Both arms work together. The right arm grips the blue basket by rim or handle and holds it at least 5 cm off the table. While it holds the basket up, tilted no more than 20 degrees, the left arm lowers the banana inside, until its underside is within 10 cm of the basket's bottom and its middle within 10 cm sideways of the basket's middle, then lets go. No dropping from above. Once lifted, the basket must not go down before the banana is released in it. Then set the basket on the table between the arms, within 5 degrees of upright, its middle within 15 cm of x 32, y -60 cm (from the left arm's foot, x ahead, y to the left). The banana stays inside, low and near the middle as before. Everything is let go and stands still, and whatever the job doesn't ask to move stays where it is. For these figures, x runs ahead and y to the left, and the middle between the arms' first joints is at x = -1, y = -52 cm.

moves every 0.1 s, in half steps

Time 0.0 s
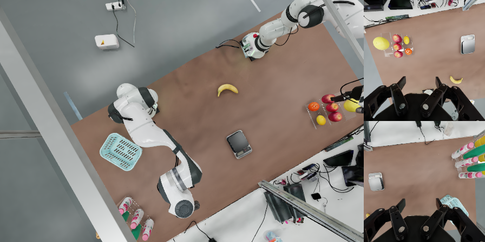C587 R495761176497600497408496460087e438713281 L721757302500600506407502463087e669716401

R485506505500502500472 L485508505500506500484
R472512513500506500472 L473518509499512502484
R445522521498510499475 L449532517497522501487
R429528528496512499485 L435542524496530500500
R409538536496516499494 L413554531493538502500
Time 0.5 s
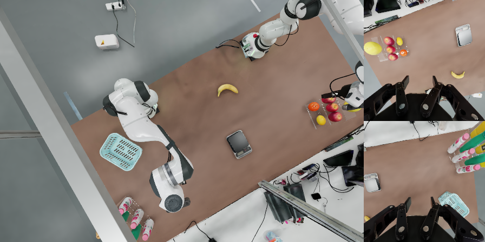C587 R485765180497600497406496466060e434712287 L712763304500600505402501478072e665713409

R401542541496518499500 L405562534493542502500
R393546544496520499500 L398568536495546502500
R388548547496520499500 L396570537495548502500
R386548546496520500500 L392570535493548502500
R386548546496520500500 L393570538492548503500
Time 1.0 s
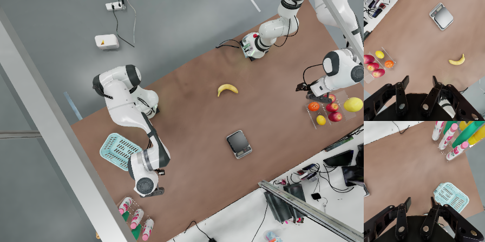C587 R454778193497600495401496486060e421715310 L682781314499600500404499527072e657712431

R390548545496520499500 L393570538494548504500
R388548545496520499500 L395570534494548504500
R386548544496520500500 L395570534493548502500
R388548547496520500500 L394570536493546502500
R388550545496520499500 L396572537494546504500
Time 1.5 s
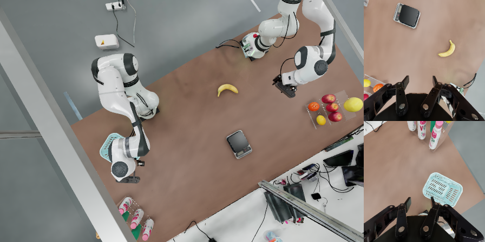C587 R424790205496600493400496506060e417721328 L654800324495600497426499567072e656715445

R389552543496520499500 L399576534494548504500
R390558541496520500500 L402582533494548504500
R392562542496520500500 L404586532492548503500
R394566542496520499500 L409590531494548504500
R396568541496518499500 L412594528494548504500
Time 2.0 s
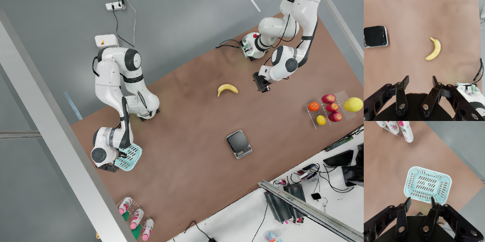C587 R395806216496600492403498526060e420727339 L629822332491599496464501593072e659715446

R399572538496518500500 L413598524494548504500
R402578537496520500500 L416602523494548504500
R410576534497518501500 L427598523495544502500
R416574530498516499500 L435594518495540502500
R431564523498514499500 L446580513497536503500
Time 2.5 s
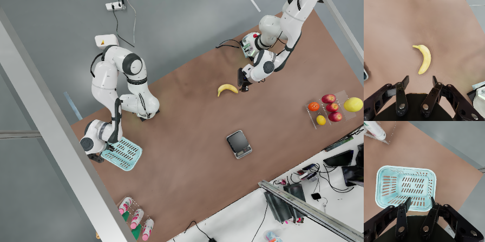C587 R372825226495599490409499542060e423725337 L609847338487599496505505600072e657712430

R440558522497514501500 L452570514497530503500
R457544516497510501500 L464550510497524503500
R465536512498508499500 L471540508497518503500
R476522508 L481528504499512502500
R481516505499502502500 L486520503499508502500
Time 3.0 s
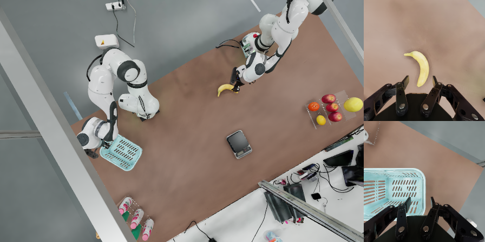C587 R363834229494599490413500549060e422722331 L602858341485599497522507597072e652712417

R490508503 L491510501
R492506503 L495506502500502500500
R497504501
R497502501
hold
